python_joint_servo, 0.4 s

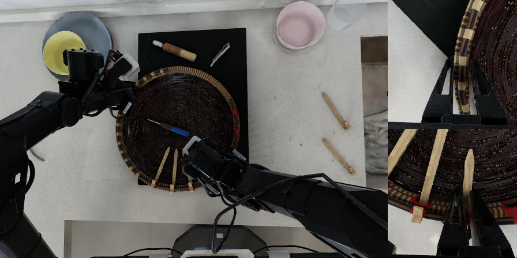R joints 54 117 -67 12 -17 2, 249 -16 49, 17 19 -97, 73 -68 -1, 7. L joints -13 119 -81 11 -11 34, 454 182 47, 31 -35 -88, -75 -66 0, 14. Camera 297 -26 706, 6 9 -99, -6 -99 -10
right.servo_j([0.944, 2.040, -1.161, 0.203, -0.300, 0.041])
right.gripper.move(0.007)
left.servo_j([-0.228, 2.069, -1.422, 0.191, -0.197, 0.593])
left.gripper.move(0.014)

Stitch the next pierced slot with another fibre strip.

right.servo_j([0.937, 2.097, -1.304, 0.285, -0.297, 0.035])
right.gripper.move(0.000)
left.servo_j([-0.233, 2.069, -1.419, 0.193, -0.193, 0.592])
left.gripper.move(0.000)
